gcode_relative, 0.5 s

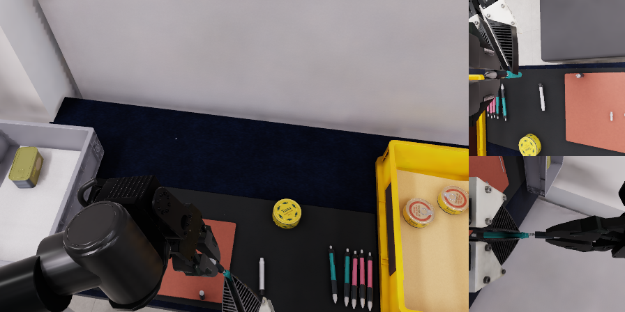R 397 24 218, 87 49 -3, 47 -81 35, 10. L 406 58 285, 2 -39 -92, 100 -1 2, 13. Camera 167 -16 1001, 54 9 -83, 16 -99 0

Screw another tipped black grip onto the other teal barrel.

T1 G91 G1 X-0.3 Y0.0 Z-0.1 A0.0 B0.0 C0.0 S0.0
T2 G91 G1 X-0.2 Y-1.1 Z-4.5 A0.0 B0.0 C0.0 S0.0
